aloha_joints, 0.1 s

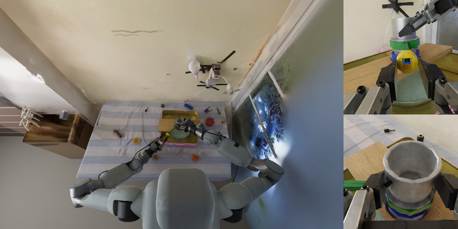R joints -23 36 -34 111 61 -24 6, 522 -15 151, 59 61 -53, 72 -69 0, 56. L joints 50 -30 37 -103 -38 -38 -7, 422 80 127, 72 -69 -1, -69 -72 0, 26. Camera 36 25 1293, 43 1 -90, 0 -100 -1
[0.879, -0.523, 0.644, -1.791, -0.665, -0.659, -0.125, 0.26, -0.396, 0.633, -0.590, 1.930, 1.062, -0.412, 0.108, 0.56]

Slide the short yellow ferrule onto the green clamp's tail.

[0.869, -0.535, 0.642, -1.784, -0.672, -0.637, -0.111, 0.12, -0.396, 0.633, -0.590, 1.930, 1.062, -0.412, 0.108, 0.41]
